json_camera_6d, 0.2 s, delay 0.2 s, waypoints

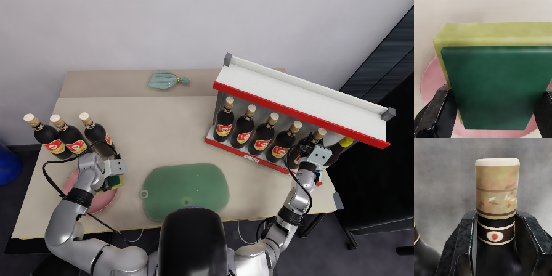R 360 -3 750, 39 -86 34, 92 37 -12, 28. L -346 147 781, -9 45 89, 31 86 -40, 56. Camera 855, 8 -49 -87
{"right": {"position": [0.360, -0.003, 0.750], "rotation": [0.019, -0.363, -0.932, 0.921, 0.368, -0.125], "gripper": 0.028}, "left": {"position": [-0.346, 0.147, 0.781], "rotation": [0.947, -0.239, 0.213, 0.308, 0.862, -0.404], "gripper": 0.056}}

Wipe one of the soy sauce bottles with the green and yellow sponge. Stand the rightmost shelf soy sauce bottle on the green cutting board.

{"right": {"position": [0.355, -0.012, 0.672], "rotation": [-0.030, -0.262, -0.964, 0.922, 0.366, -0.129], "gripper": 0.000}, "left": {"position": [-0.262, 0.137, 0.775], "rotation": [0.826, -0.564, 0.023, 0.530, 0.760, -0.377], "gripper": 0.016}}
